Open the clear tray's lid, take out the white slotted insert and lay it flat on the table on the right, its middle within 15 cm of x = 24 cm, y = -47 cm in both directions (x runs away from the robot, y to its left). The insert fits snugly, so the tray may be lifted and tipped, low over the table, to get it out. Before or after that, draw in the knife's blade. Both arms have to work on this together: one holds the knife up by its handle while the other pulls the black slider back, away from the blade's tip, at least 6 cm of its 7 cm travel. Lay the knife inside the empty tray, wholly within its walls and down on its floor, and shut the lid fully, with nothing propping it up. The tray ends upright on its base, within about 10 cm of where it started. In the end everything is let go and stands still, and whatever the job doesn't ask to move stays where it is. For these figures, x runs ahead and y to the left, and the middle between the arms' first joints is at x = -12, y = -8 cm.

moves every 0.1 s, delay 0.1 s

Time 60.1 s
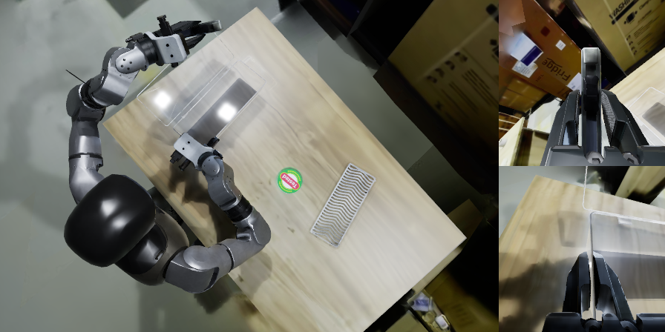C581 R456740310445558560565484574003e503722246 L478673353579527555527564428021e412688317

R487504509503500500498
R488501507503499500498
R492500504
R493501502
R494502501
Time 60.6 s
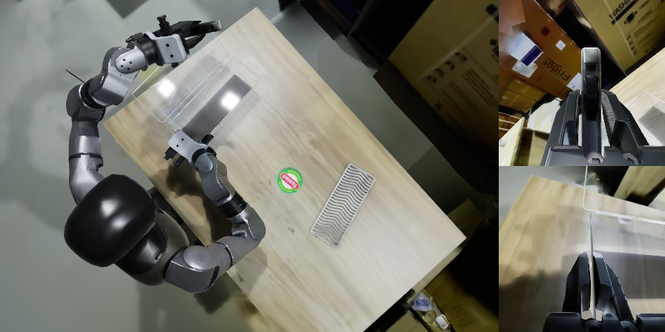C581 R453742313446557562565482574003e500723248 L478673353579527555527564428021e412688317

R494503501
R494504500
R494505499
R494505499
R495503498
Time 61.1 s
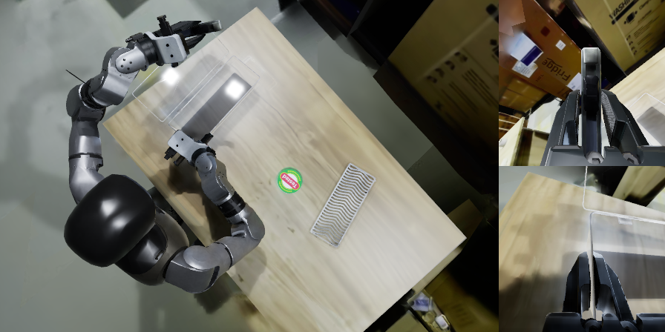C581 R453744314447556563565480573003e500724248 L478673353579527555527564428021e412688317

R495502497
R495502497
R495502497
R495502497
R495502496
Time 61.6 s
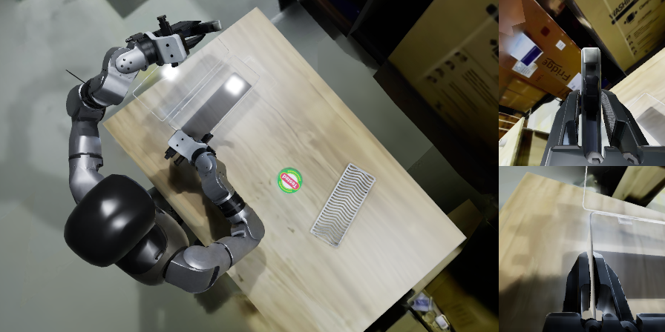C581 R453744314446556564565480573003e499724248 L478673353579527555527564428021e412688317

R495502496
R495502497
R495502497
R495502497
R496502496
R496502496
R497502497
R497502497
R497502497
R497502497
R497502497
R497502497
R498502497
R498501497
R498501498
R499502498
R499502498
R499501498
R499501498
R499501498
R499501498
R499502498
R499502498
R499501498499500501533
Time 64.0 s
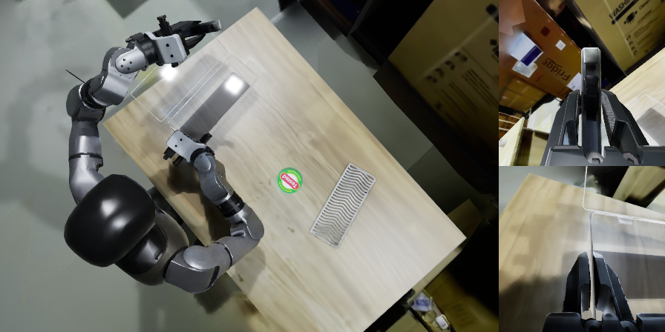C581 R452744314446556563565480573003e499724248 L478673353579527555527564428021e412688317

R499501498499500501533
R500498501501501501523
R500495503502500500505
R500494504
R500494504
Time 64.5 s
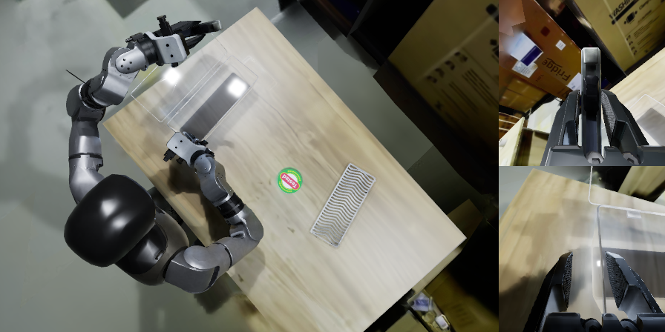C581 R451746312445558561565483574034e499725247 L478673353579527555527564428021e412688317

R500494504
R500494503
R500494503
R505487497
R511480491
R515474487
R516473486
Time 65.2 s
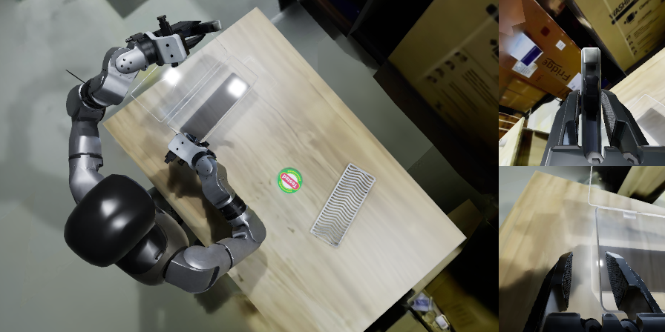C581 R454743310445558561564482574034e501724246 L478673353579527555527564428021e413688317

R517476486502502502500 L504514501495498498490
R520479487501503502500 L509529502491497496490
R518483490501504502500 L509533501489497496490
R523484491500505503500 L509531501490496496490
R528486490499507504500 L509531502489496495490
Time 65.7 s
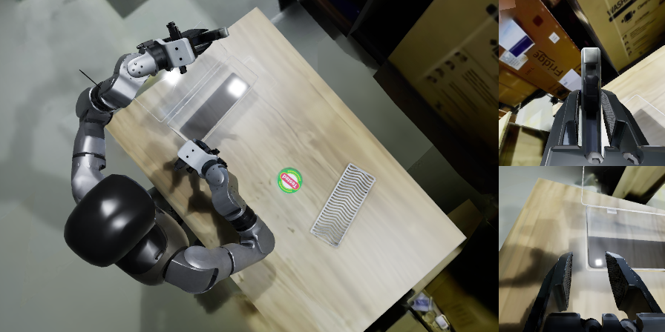C581 R461735304446557562567484573034e506721241 L481682354578530554531556423021e415695317

R529488492499508504500 L509531501490496496490
R528487492499508504500 L508531502490496495490
R531487491499508504500 L510533502489496495490
R530488491499508503500 L509531502490497496490
R530487492500508503500 L509530503491496496490
